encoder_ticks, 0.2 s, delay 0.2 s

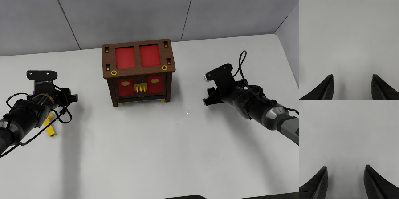R joints 9 114 -61 -24 10 6, 455 -252 65, 57 5 -82, 34 -92 18, 43. L joints -6 114 -65 20 7 -20, 481 268 76, 60 -2 -80, -7 -100 -4, 43. Camera 156 6 760, 37 -4 -93, -9 -100 1
2154,3343,1352,1776,2156,2121,43,1983,3344,1305,2278,2130,1818,43

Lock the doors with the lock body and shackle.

2096,3416,1174,1892,2452,2059,52,2026,3404,1173,2171,2390,1832,52
